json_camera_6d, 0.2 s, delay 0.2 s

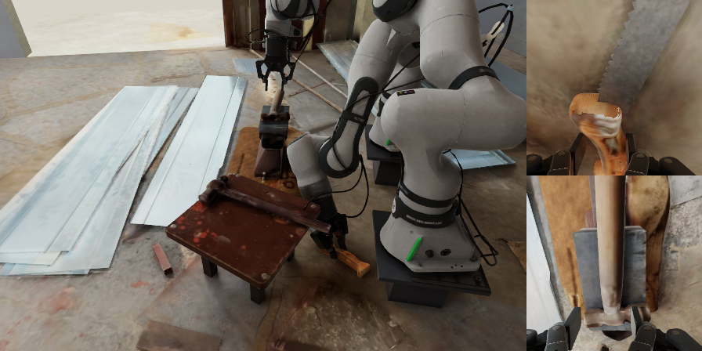R 40 -312 1277, -4 92 39, 99 10 -12, 54. L 221 223 1043, 36 93 12, 73 -36 58, 44. Camera 829, -1 -80 -60
{"right": {"position": [0.040, -0.312, 1.277], "rotation": [0.149, -0.381, 0.913, 0.988, 0.096, -0.122], "gripper": 0.054}, "left": {"position": [0.221, 0.223, 1.043], "rotation": [-0.584, 0.117, 0.804, 0.730, -0.358, 0.582], "gripper": 0.044}}

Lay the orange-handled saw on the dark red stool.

{"right": {"position": [0.045, -0.325, 1.272], "rotation": [0.149, -0.383, 0.912, 0.988, 0.087, -0.125], "gripper": 0.055}, "left": {"position": [0.222, 0.224, 1.043], "rotation": [-0.583, 0.117, 0.804, 0.730, -0.357, 0.582], "gripper": 0.001}}
